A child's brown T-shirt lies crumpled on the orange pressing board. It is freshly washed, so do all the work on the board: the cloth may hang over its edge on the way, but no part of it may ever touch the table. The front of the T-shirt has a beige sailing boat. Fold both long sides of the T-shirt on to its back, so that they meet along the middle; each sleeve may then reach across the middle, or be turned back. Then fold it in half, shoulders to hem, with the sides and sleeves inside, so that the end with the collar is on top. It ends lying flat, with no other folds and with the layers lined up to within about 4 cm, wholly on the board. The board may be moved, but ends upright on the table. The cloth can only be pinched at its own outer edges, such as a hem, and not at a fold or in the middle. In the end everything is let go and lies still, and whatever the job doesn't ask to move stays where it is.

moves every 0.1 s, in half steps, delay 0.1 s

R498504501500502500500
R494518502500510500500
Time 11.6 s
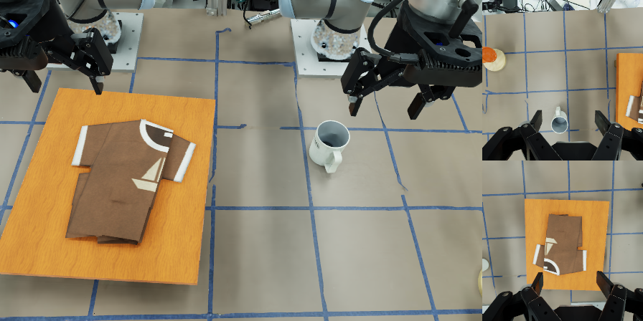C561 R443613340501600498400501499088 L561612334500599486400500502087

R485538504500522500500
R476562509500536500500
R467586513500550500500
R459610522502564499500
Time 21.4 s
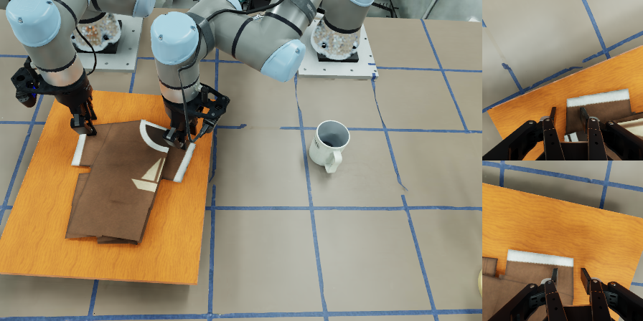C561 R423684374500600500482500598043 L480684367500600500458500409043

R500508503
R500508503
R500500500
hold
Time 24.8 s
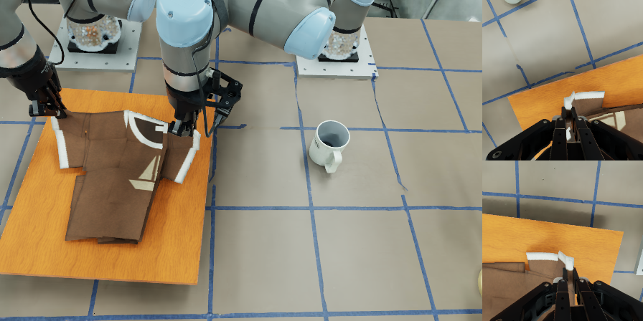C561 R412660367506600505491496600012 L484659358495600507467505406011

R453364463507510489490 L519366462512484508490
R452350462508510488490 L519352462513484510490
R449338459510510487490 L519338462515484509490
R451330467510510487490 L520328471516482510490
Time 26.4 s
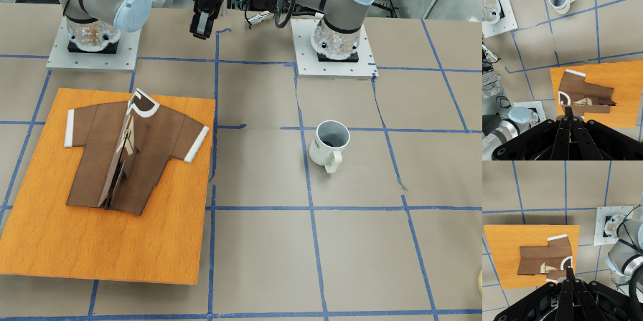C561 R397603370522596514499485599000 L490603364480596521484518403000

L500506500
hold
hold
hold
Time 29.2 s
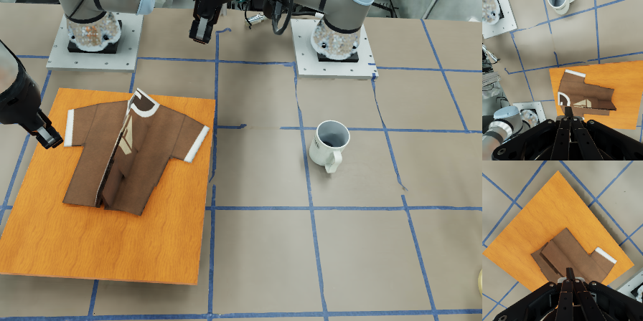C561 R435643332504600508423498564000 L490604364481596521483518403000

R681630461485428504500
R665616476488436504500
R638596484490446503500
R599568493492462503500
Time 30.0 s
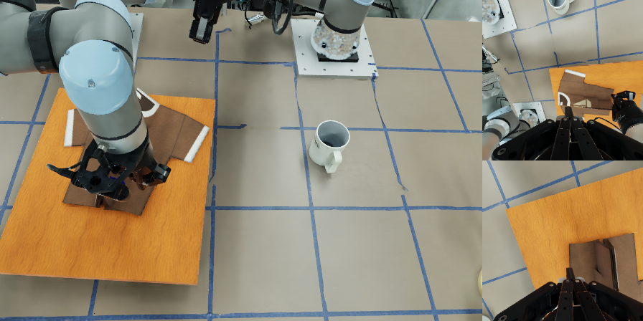C561 R464663327500600501404500530000 L490604364481596521483518403000

R503504500
hold
hold
L499502498
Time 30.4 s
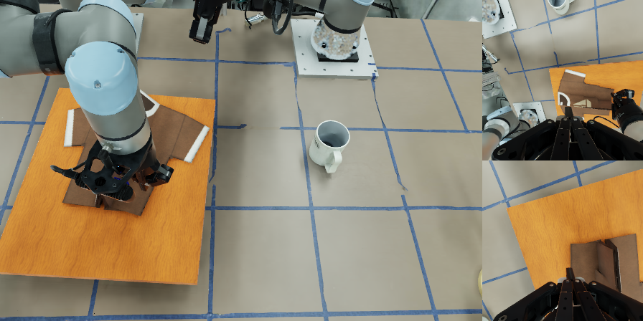C561 R464663327500600500404500529000 L490604364481596521483518403000

L498510497500494497500
L496524495499488496500
L494544492499478493500
L493564491498470488500
L490580490499460486500
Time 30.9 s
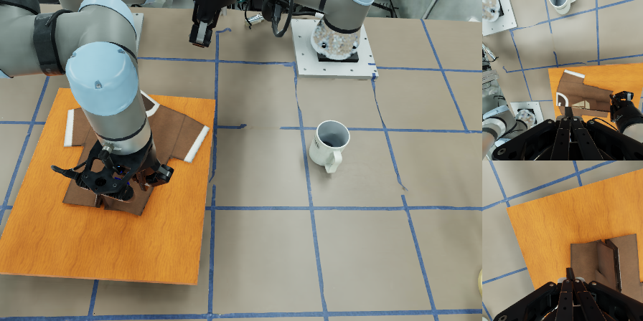C561 R464664327500600500404500529000 L490607363481596520490518402000

L488596489498452484500
L487610490496446483500
L487622493495440481500
L488630497495434481500
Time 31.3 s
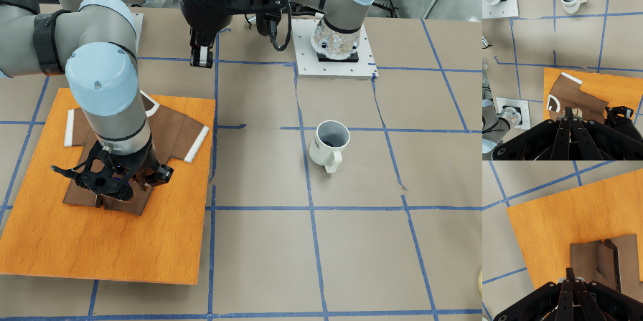C561 R464664327500600500404500529000 L488617361484597516508517402000

L490638503493428482500
L492642509492424483500
L494644515490422485500
L497644522489422486500
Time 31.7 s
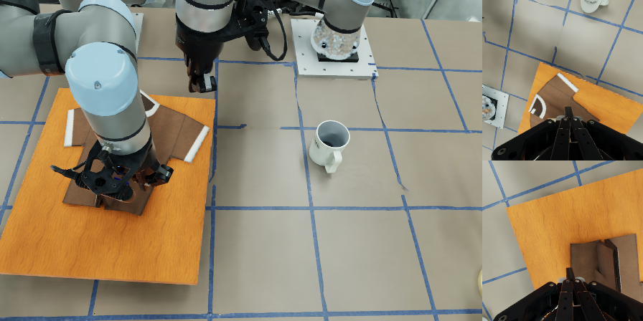C561 R464664327500600500404499529000 L487633361488599509537513408000

L501640527488422489500
L505636532487422490500
L509628537487424493500
L511618540488426494500
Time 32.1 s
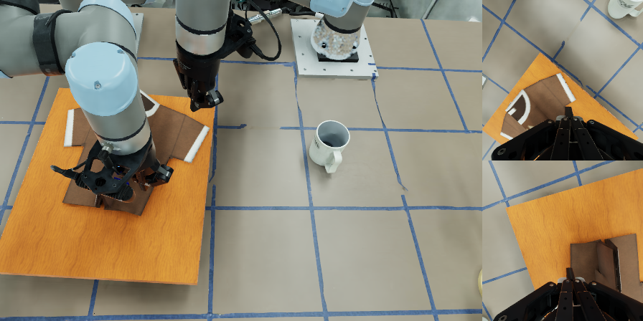C561 R464664327500600500404500529000 L487650364491600501565506424000

L512608541488432497500
L514596540489438499500
L516584539489444499500
L515570534492452499500
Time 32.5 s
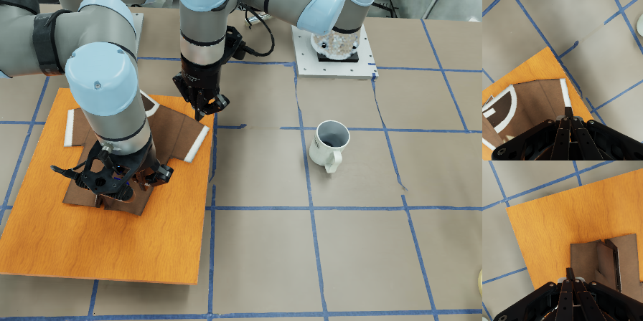C561 R464664327500600500404500529000 L488663368494600494584502446000

L514556530493462501500
L510540523494472499500
L507526515496482501500
L503514510497490500500
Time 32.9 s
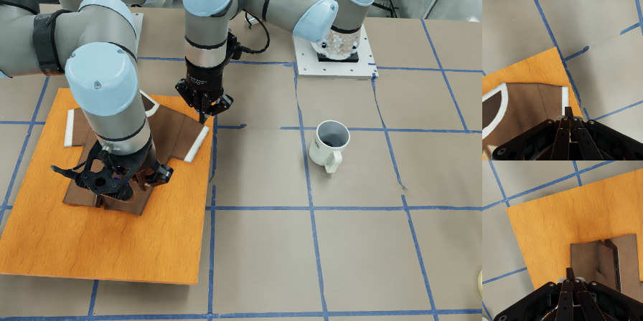C561 R464664327500600500404500529000 L489670372496599489592500461000

L502508506
L501504504
hold
hold
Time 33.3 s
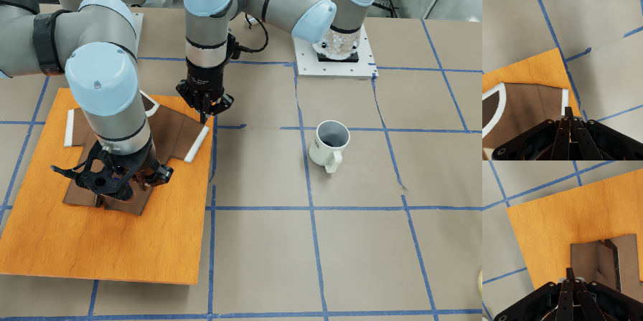C561 R464664327500600500404500529000 L490672373496599488593500464000

R498510501500500500540 L501508502500500500540
R496522501502500499540 L501514502501500502540
R494534502502500499540 L501518502501500502540
R492542503502500499540 L500522500503500500540
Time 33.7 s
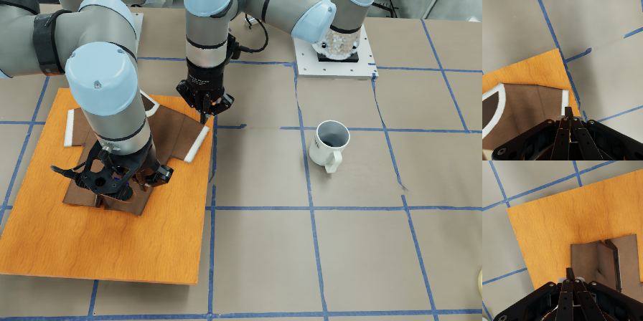C561 R464664326500600500404500529006 L490672373496599488593500464005

R492546503502500499531 L502524499503500500533
R492544503502500499516 L502524499502500499517
R492538503 L502520499
R494536505 L500520500
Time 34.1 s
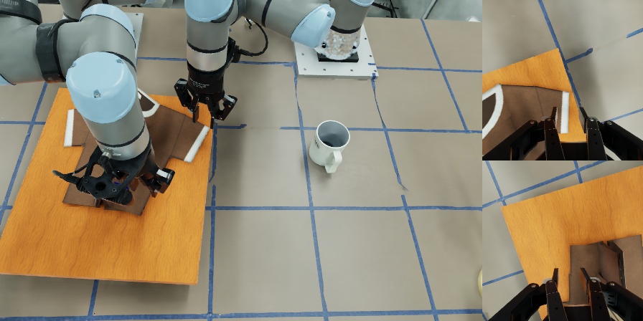C561 R463668327500600500404500529041 L490675373496599489594500465041

R494534505 L500518500
R495532504 L500516500
R495530504 L500516500
R495528504 L500514500
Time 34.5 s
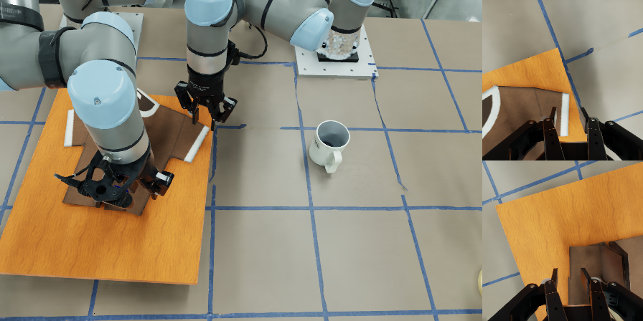C561 R463672327501600500404501529043 L490676373496599489594500465043

R495526504 L500512500
R495524504 L500512500
R497522502 L500510500
R497522502 L500510500
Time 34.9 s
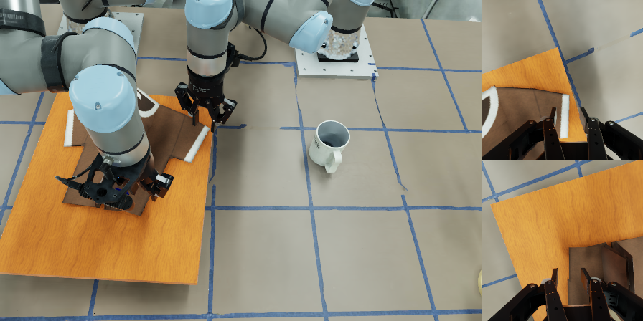C561 R462674327501600500404501529043 L490678373496599489594500465043

R497520502 L500510500
R497518502 L500510500
R497518502 L500508500
R497516502 L500508500
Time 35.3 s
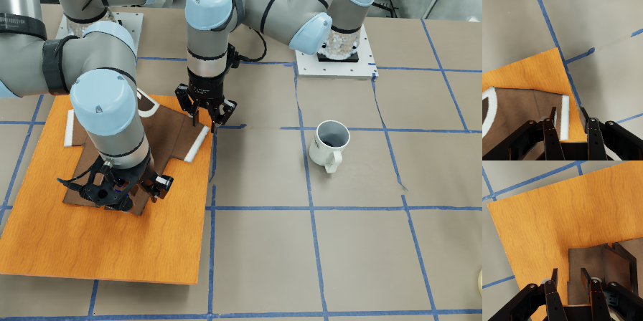C561 R462676327501600500404501529043 L490679373496599489594500465043

R497516502 L500508500
R497516502 L500506500
R498516504 L502506499
R498516504 L500506497
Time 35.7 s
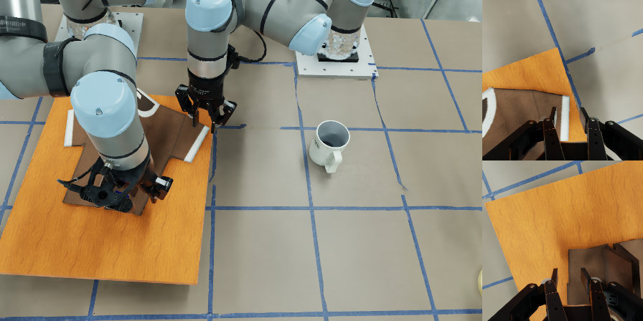C561 R462677327501600500404501529043 L490679373496599489594500465043

R498514504 L500506497
R498514504 L499508498
R497514502 L500506500
R497514502 L500506500
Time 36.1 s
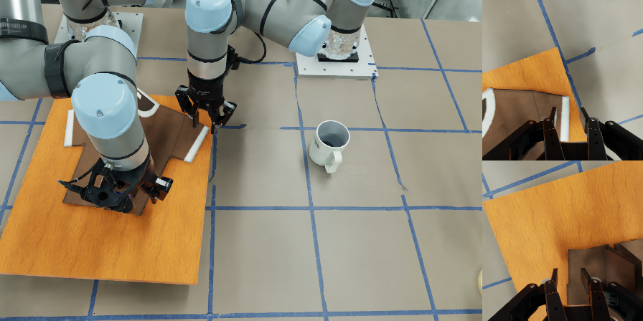C561 R462678327501600500404501529043 L490680373496599489594500465043

R497514502 L500506500
R498512501 L500504500
R500510503
R500508503
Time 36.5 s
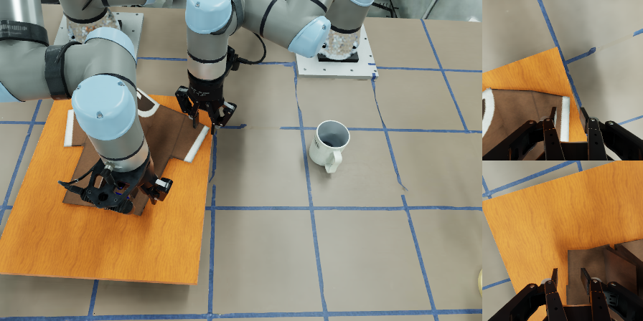C561 R462678327501600500404501529043 L490680373496599489594500465043

R500508503
R500506503
R500506503
hold
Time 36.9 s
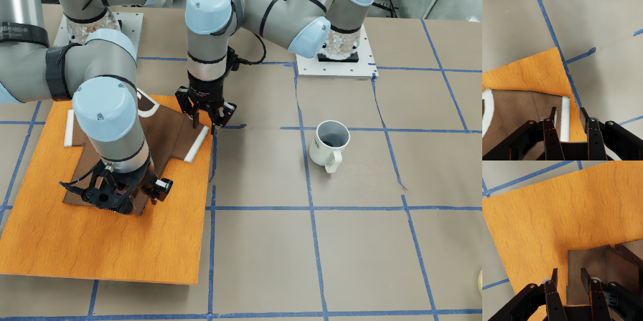C561 R462679327501600500404500529043 L490681373496599489594500465043

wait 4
R499500498 L499500498
R499502498 L499502498
R497504500 L499506498
R497506500 L499508498
R497506500 L499508498
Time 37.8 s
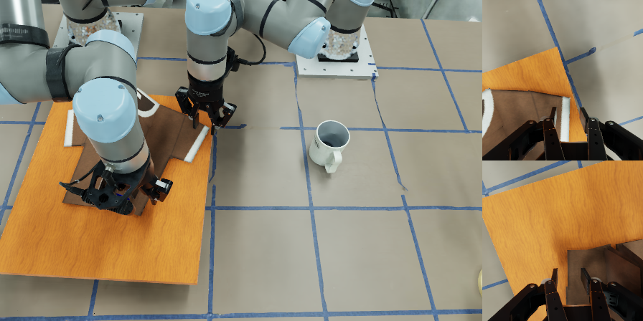C561 R461680327501600500404500529043 L490681373496599489593500464043

R497508500 L499508498
R498508501 L498508501
R498508501 L498510501
R497508502 L498510501
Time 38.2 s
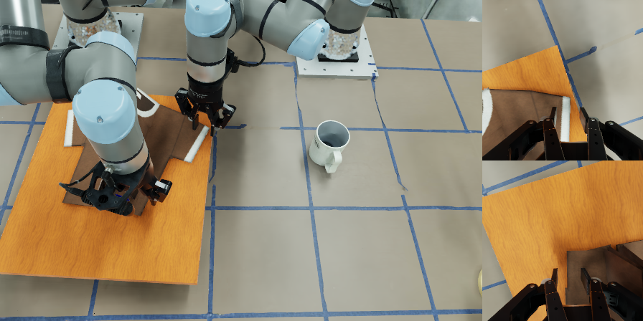C561 R461681327501600500404500529043 L490682373496599489593500464043

R497508502 L498510501
R497506500 L500510503
R498508501 L500510503
R500508500 L500510503
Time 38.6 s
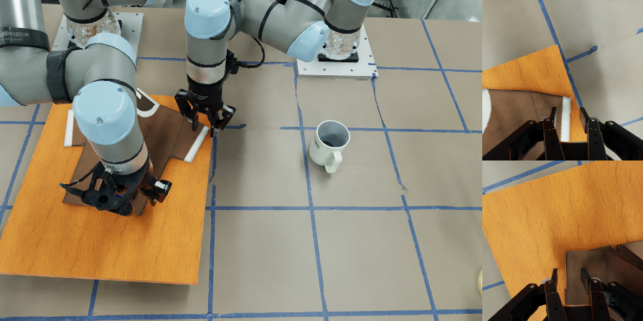C561 R461682328501600500404500529043 L489683373496599489594500465043

R500508500 L500510503
R500508500 L500510503
R500508500 L500510503
R500508500 L500510503
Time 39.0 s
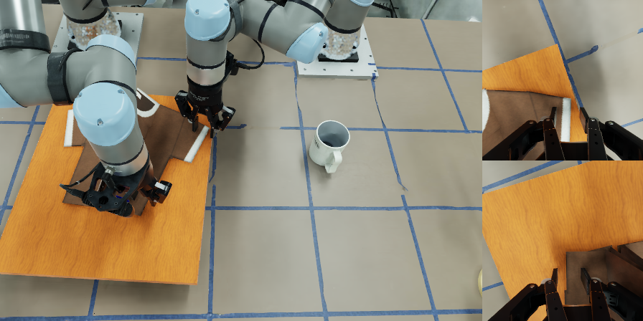C561 R461682328501600500404500529043 L489683373496599489594500465043

R500510500 L500510503
R500510500 L500510503
R500510500 L500510503
R500510500 L500510503
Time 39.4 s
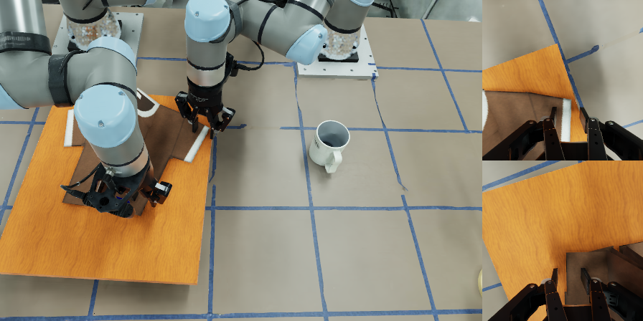C561 R461683328501600500404500529043 L489684373496599489594500465043

R500508500 L500510503
R500500500 L500500500
hold
hold
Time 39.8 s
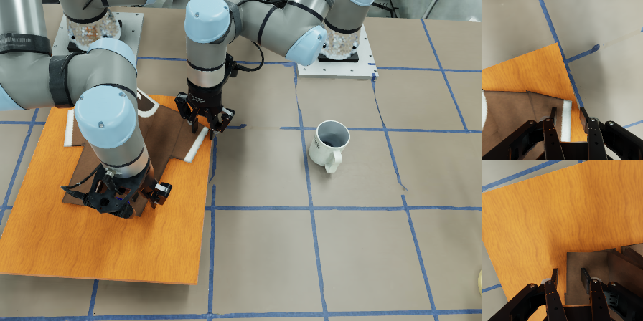C561 R461684327501600500404501529043 L489685372496599489593500465043

R500496500 L500496500
R500494500 L500494500
R500492500 L500494500
R502492499 L500494500
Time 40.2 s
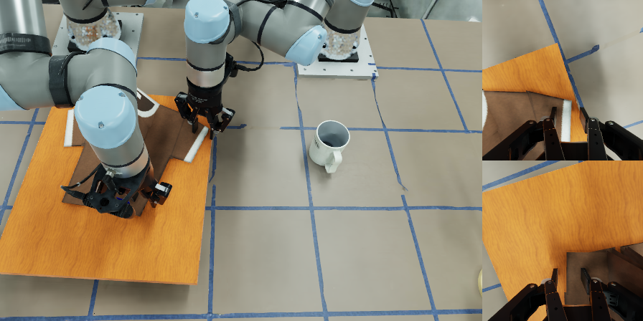C561 R461684327501600501404500529043 L489685373496599489593500465043

R502492499 L500496500
R502494499
R502496499
R502500499
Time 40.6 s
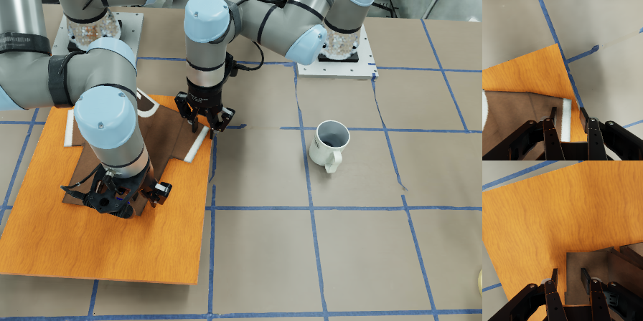C561 R461683327501600501404500529043 L489684373496599489593500465043

R502502499
R502504499
R502506499
R500508500
R501510502
R500512503
R500512503
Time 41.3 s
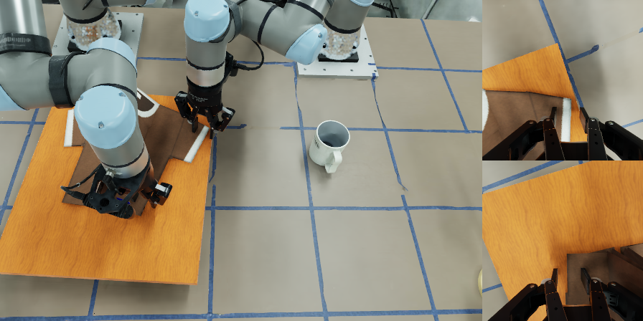C561 R461683327501600500404501529043 L489684372496599489593500465043

R500500500
L500500500
hold
hold
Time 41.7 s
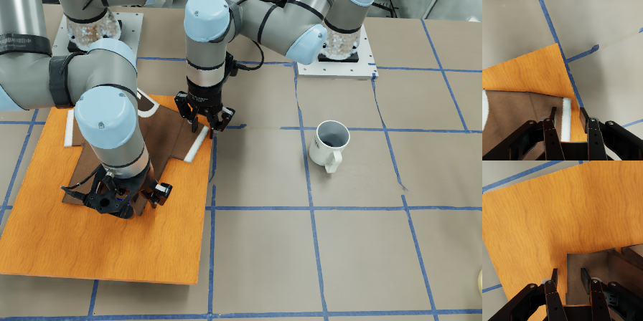C561 R461684327501600500404501529043 L489684372496599489593500465043

R500498500
R500496500 L500498500
R500494500
R500494500
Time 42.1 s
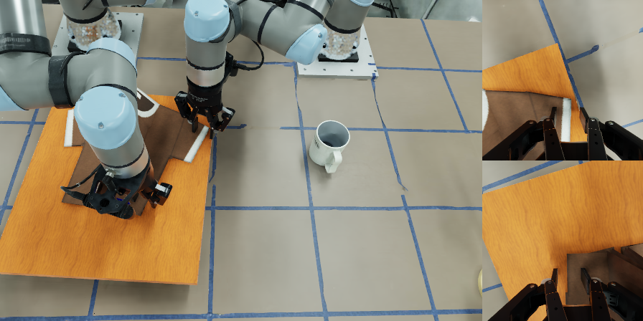C561 R461683327501600501404500529043 L489684373496599489593500465043

R500492500 L499496498
R500490500 L499494498
R500490500 L499494498
R500490500 L500494500
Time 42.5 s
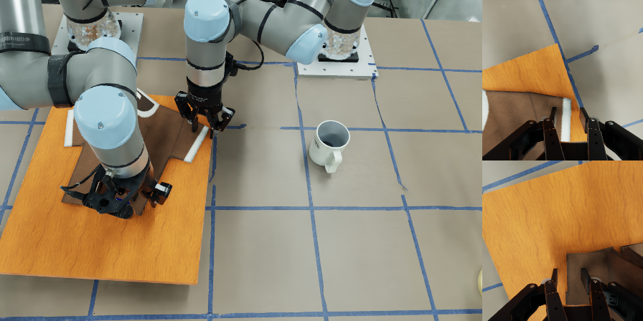C561 R461683327501600501404500529043 L489684373496599489593500465043

R500492500
R500494500497500500460 L500498500500500500460
R500494500497500500460 L500498500500500500460
R500496500497500500460 L500500500500500500460
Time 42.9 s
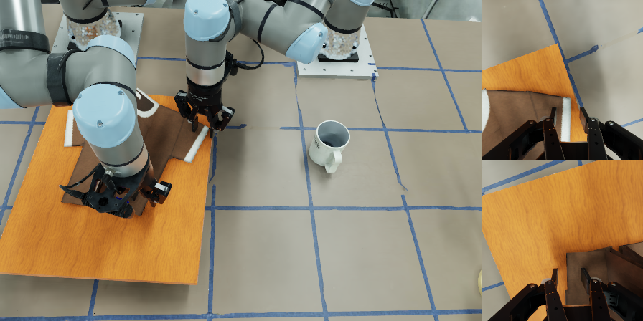C561 R461682327501600501404500529043 L489683372496599489593500465043

hold
R500500500500500500469 L500500500500500500467
R500500500500500500483 L500500500500500500483
R500502500500500500489 L500500500500500500489
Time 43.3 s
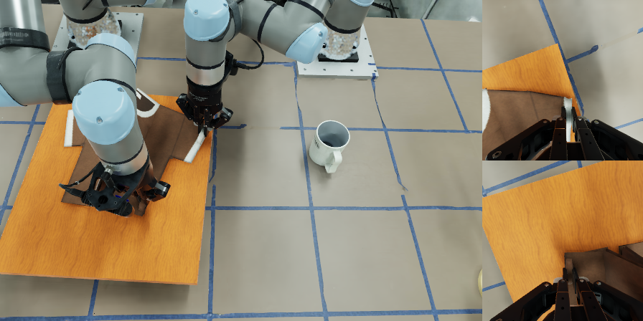C561 R461681327501600500404501529011 L489683372496599489593500465011

R500502500500500500489 L500500500500500500489
R500502500500500500489 L500500500500500500489
hold
hold
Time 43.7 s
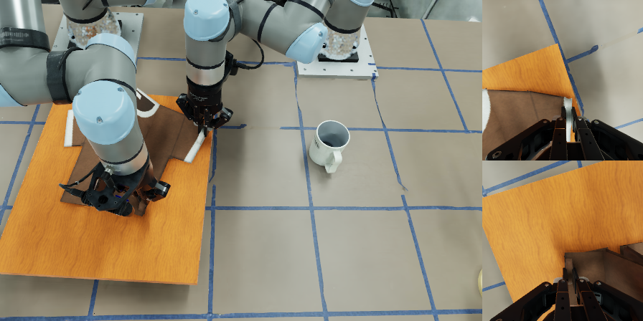C561 R461681327501600500404501529011 L489683372496599489593500465011

hold
hold
hold
hold
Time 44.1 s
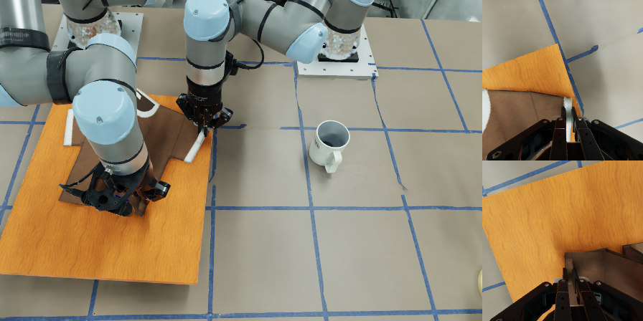C561 R461681327501600500404501529011 L489683372496599489593500465011

hold
hold
hold
hold
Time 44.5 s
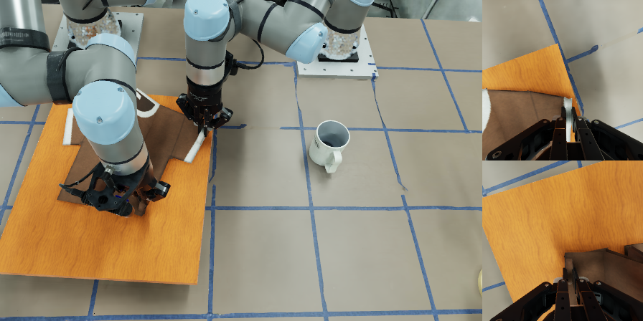C561 R461681327501600500404501529011 L489683372496599489593500465011

hold
hold
hold
hold
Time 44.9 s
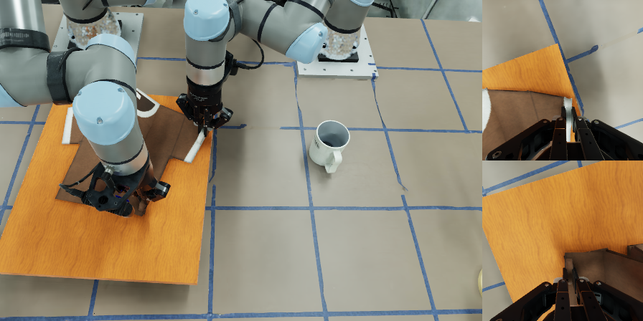C561 R461682327501600500404501529011 L489683372496599489593500465011

hold
hold
hold
hold
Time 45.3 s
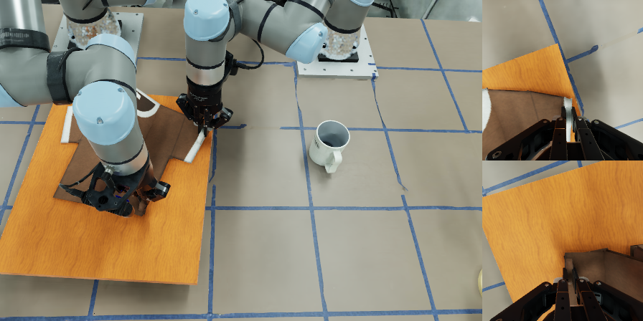C561 R461682327501600500404501529011 L489683372496599489593500465011

hold
hold
hold
hold
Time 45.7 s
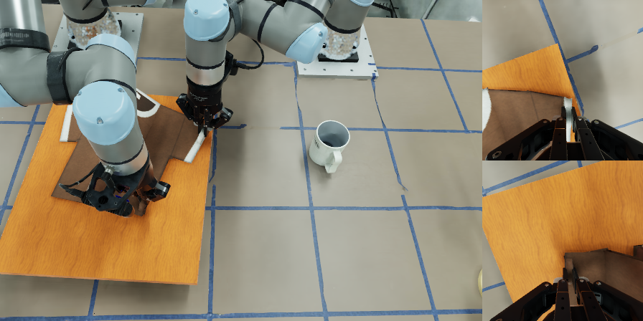C561 R461682327501600500404501529011 L489683372496599489593500465011

hold
hold
hold
hold
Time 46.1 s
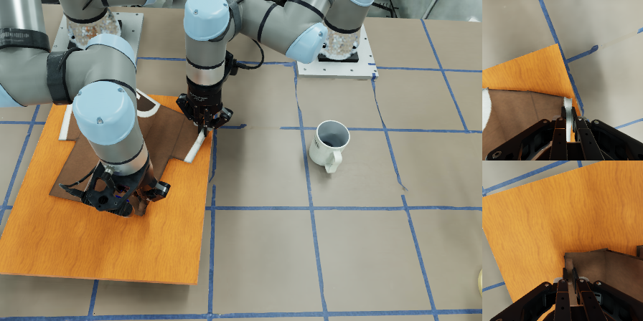C561 R461682327501600500404501529011 L489683372496599489593500465011

hold
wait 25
R486464501500512497490 L492458493499512496490
R470430504499526496490 L485416484497524490490
R455398505498538494490 L477376477498536484490
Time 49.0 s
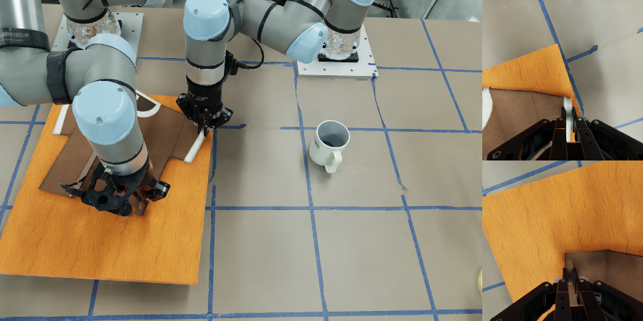C561 R461681327501600500405501530011 L489682372497599489593499463011

R445376505497546492490 L472350471495542481490
R437368507497550492490 L467338468495548478490
R432366508497554492490 L464334465494550479490
R423366510495556494490 L460334463494554479490
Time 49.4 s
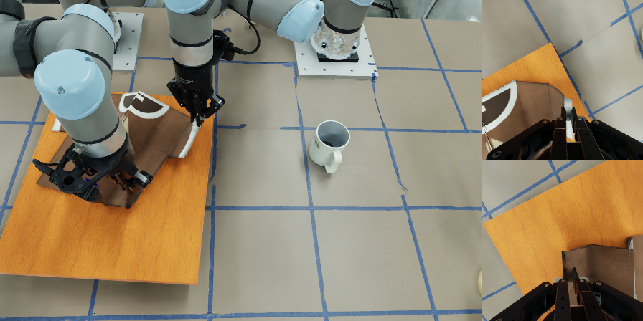C561 R454667328503600498411504546011 L486666369502599488585492449011

R418368509495558494490 L458334460494556479490
R415368509495560494490 L455334454492558481490
R412368509494562492490 L456336448491558479490
R419370501494560492490 L463340437491558479490
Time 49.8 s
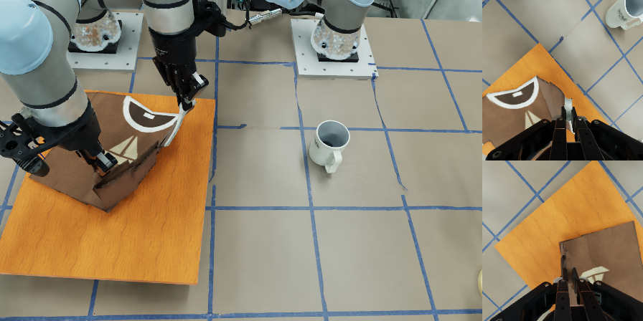C561 R445651328505600495425507566011 L481646364507598484571484431011

R427370495492560493490 L471342428489556480490
R442374485493556495490 L484348416491554482490
R454378475493554495490 L494352405489552483490
R467382468493552495490 L503358395488552484490
